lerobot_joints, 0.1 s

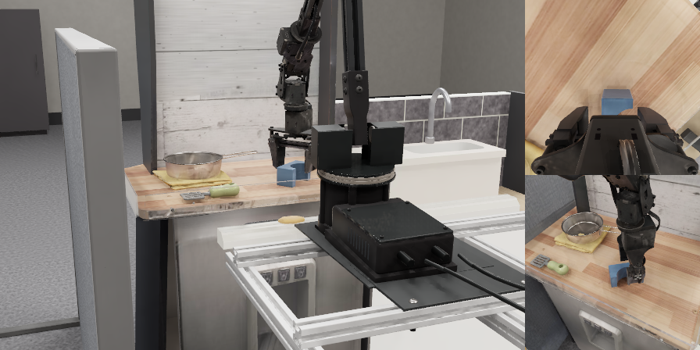R joints -6 14 35 0 42 47, 271 -19 31, 2 -1 -100, -76 -65 -1, 50. Camera -677 332 273, 92 -29 -25, -30 -95 0
{"j1.pos": -5.6, "j2.pos": 14.3, "j3.pos": 35.3, "j4.pos": -0.2, "j5.pos": 41.7, "j6.pos": 47.2, "grip.pos": 97}

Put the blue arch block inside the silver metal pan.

{"j1.pos": -4.2, "j2.pos": 15.9, "j3.pos": 35.6, "j4.pos": -1.0, "j5.pos": 40.0, "j6.pos": 49.0, "grip.pos": 16}
